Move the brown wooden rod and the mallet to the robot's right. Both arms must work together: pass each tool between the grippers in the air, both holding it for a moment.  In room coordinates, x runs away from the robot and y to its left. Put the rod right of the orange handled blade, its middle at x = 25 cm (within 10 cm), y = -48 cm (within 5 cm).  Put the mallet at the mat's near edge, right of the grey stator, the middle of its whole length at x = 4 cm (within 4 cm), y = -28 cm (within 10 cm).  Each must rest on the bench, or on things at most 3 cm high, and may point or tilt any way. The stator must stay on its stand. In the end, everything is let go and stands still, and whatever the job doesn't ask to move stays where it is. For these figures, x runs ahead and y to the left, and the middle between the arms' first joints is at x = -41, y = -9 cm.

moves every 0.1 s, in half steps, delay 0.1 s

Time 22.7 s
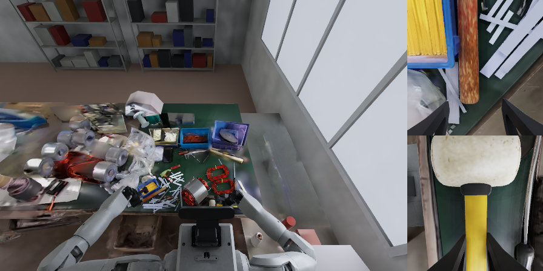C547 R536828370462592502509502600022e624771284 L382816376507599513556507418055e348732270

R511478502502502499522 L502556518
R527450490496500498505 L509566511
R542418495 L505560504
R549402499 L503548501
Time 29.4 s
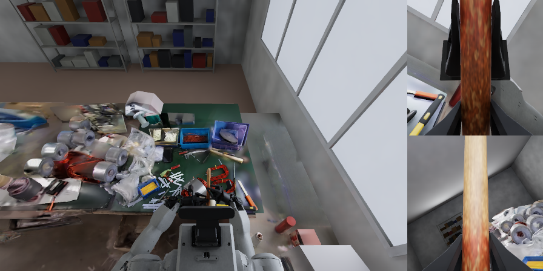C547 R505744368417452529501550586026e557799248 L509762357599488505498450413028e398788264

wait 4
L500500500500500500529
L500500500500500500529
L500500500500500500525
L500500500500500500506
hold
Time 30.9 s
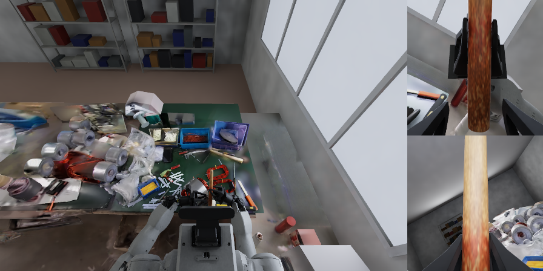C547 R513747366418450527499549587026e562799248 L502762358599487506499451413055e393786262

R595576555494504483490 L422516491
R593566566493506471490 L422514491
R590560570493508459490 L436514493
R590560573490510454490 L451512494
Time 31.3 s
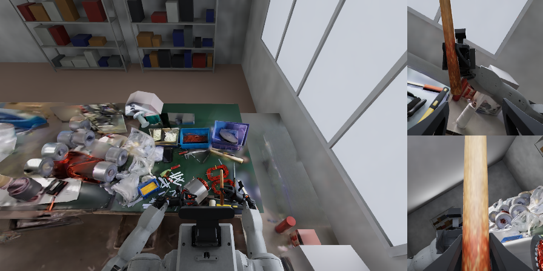C547 R529761377413463533509553584026e574798252 L488763357599488506499451413055e386781258

R583560570489512453490 L473508496
R578556566490512452490 L492504495
R573554562489510450490 L500502496e507504493
R573552562489510450490e596460545 L501502497e507506493
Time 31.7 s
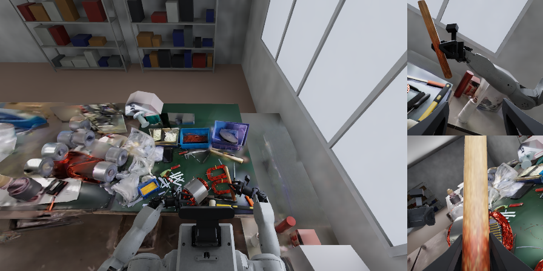C547 R547775391409500542536552578026e593793261 L483764357599488506499451413055e382778256

R572548563490512452490e593456545 L502504496
R572548560489512450490 L502504496
R572548560489512450490 L501504497
R570546560490510452490
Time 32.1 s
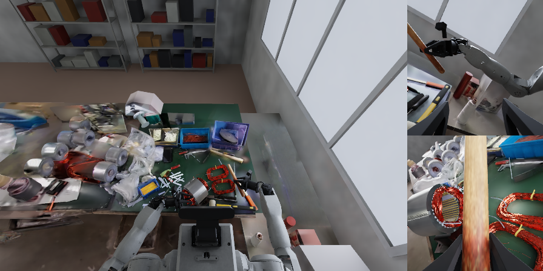C547 R560786403419533548558542570026e608785270 L484764357599487506499451413055e383779256

R571546562490510452490
R574548564490512452490e558450557
R581550569490514452490e553448561
R585552569489512450490
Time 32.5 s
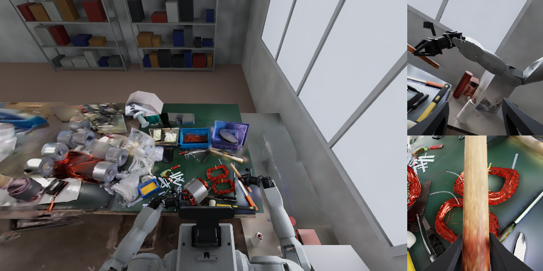C547 R571799413437562548574526562026e617778281 L484764357599488506499451413055e383779256

R589558576492512451490
R588560581494512454490
R577566572493510464490
R569566563494508473490
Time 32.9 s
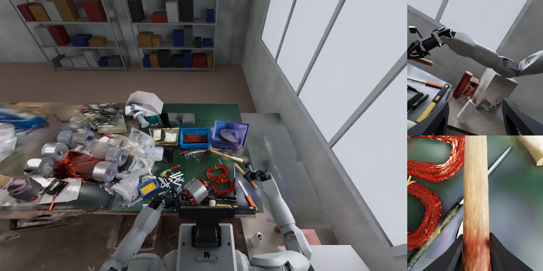C547 R585813425461579547582507557026e620772292 L484764357599488506499451413055e383779256

R547558543500506486490
R524552530504504495490
R504540514e493500512
R499538503e497500507
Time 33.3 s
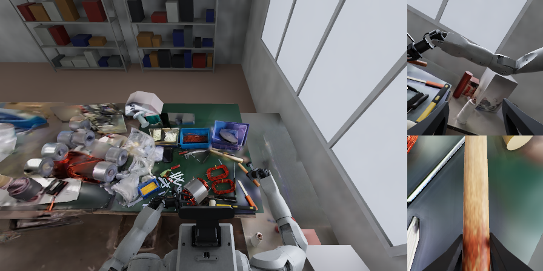C547 R593826433470583547584500554026e617771299 L484764357599488506499451413055e383779256

R507522503
R514510507
R510502508
R508498505
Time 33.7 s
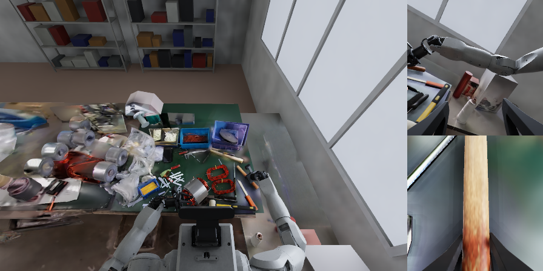C547 R593831432469583546584501554026e617772299 L484764357599488506499451413055e383779256

R503496505
R503496505
R505496504
R505498504
R505498504
R502498503
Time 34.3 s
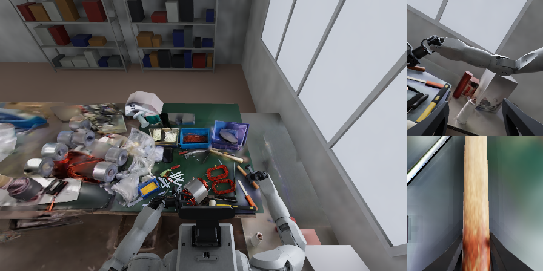C547 R594831432470583547584501554026e617772299 L484764357599488506499451413055e383779256

R501496502
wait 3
R503502501500500500521
R500502500500500500521
R498500501500500500519
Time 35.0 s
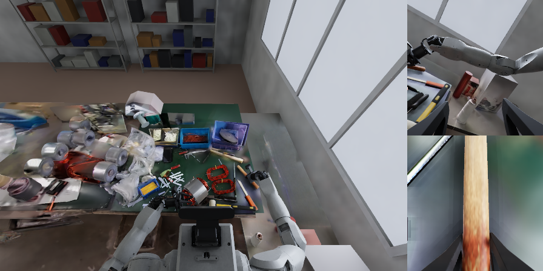C547 R594831432470583547584500554034e617772299 L484764357599488506499451413055e383779256

hold
hold
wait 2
R507478486
R517454475
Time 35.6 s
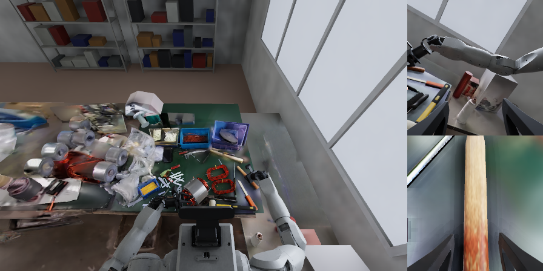C547 R594829432470583547584500553046e618770298 L484764357599488506499451413055e383779256

R529422474
R543410475
R533418481
R520432490
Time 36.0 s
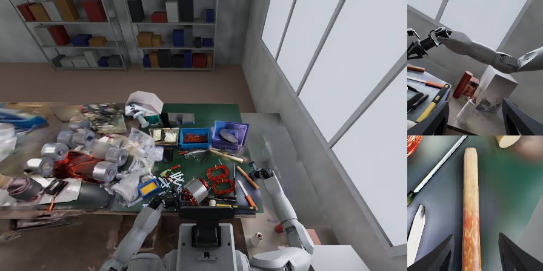C547 R600812429471583548585499553046e624767295 L484764357599488506499451413055e383779256

R508466495
R498492494e512488500
R497502495e509492499
R502502496
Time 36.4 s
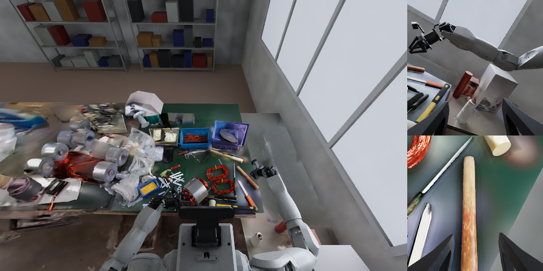C547 R599809428469583547584501554046e628764294 L484764357599488506499451413055e383779256

R506498498
R504498500
hold
hold
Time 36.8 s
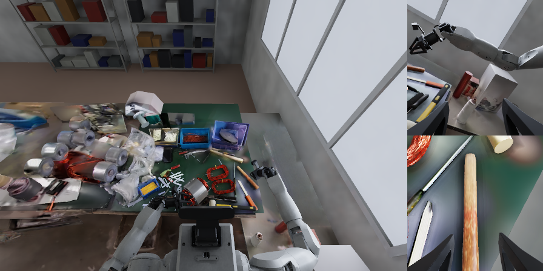C547 R600809428470583547585500553046e628763294 L484764357599488506499451413055e383779256

hold
hold
hold
hold
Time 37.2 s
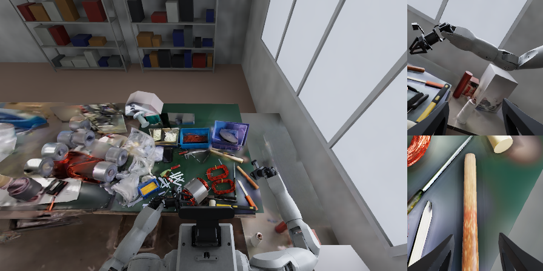C547 R600808428470583547585500553046e628763294 L484764357599488506499451413055e383779256

hold
hold
hold
hold
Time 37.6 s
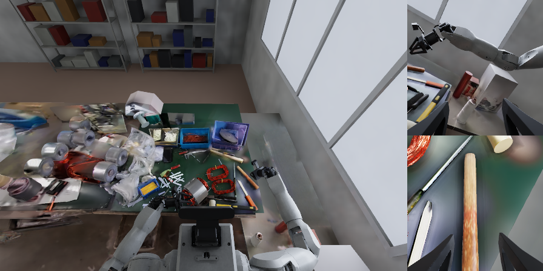C547 R600809428470583547585500553046e628763294 L484764357599488506499451413055e383779256

hold
hold
hold
hold
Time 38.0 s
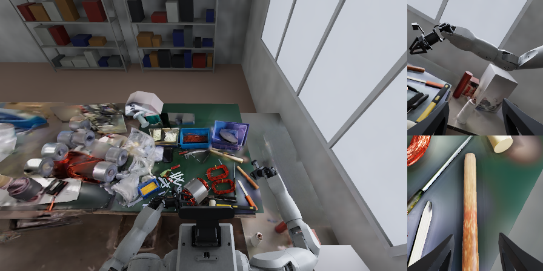C547 R600809428470583547585500553046e628763294 L484764357599488506499451413055e383779256

done
